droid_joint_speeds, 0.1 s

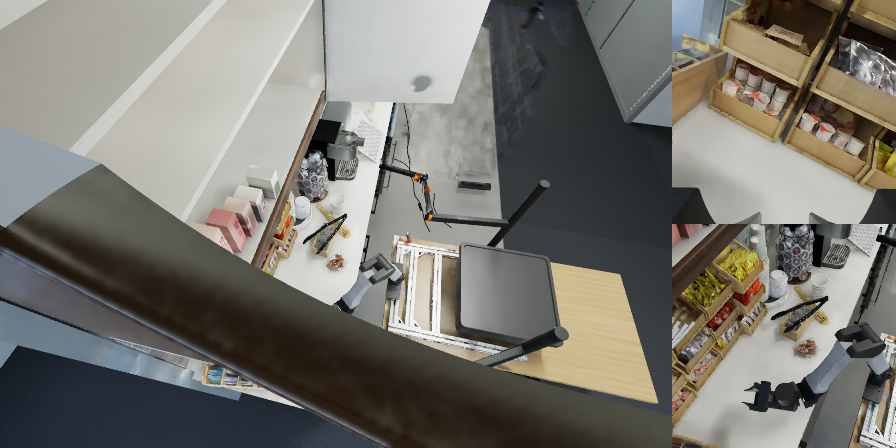R joints 49 117 59 45 38 -14, 417 313 291, 97 19 -17, 24 -90 36, 38. Camera 156 680 1719, 12 -53 -84, -98 -22 0

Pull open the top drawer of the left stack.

[0.34, -0.24, -0.17, -0.38, 0.19, -0.12, 0.49]
